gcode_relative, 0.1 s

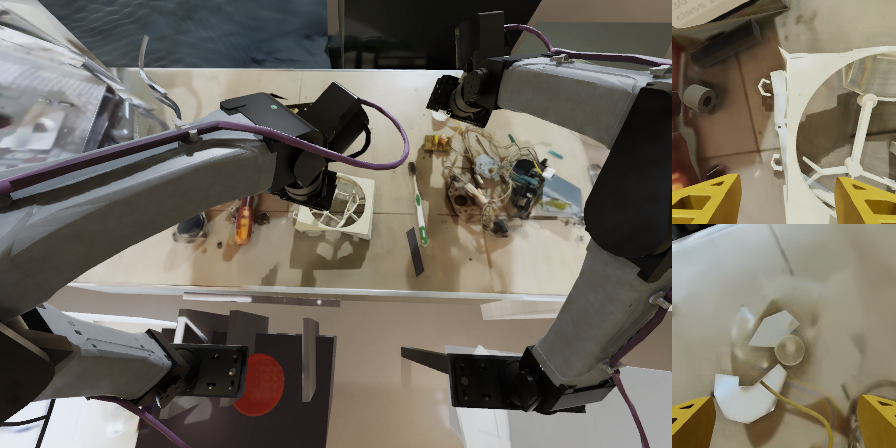R 536 -227 56, 58 -18 -80, -35 -94 -5, 69. L 305 83 95, 33 9 -94, -22 -96 -17, 42. Camera 67 11 548, 36 3 -93, 3 -100 -2

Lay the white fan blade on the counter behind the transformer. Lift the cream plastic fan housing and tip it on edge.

T2 G91 G1 X0.0 Y0.0 Z0.0 A-0.2 B0.1 C-0.1 S42.4
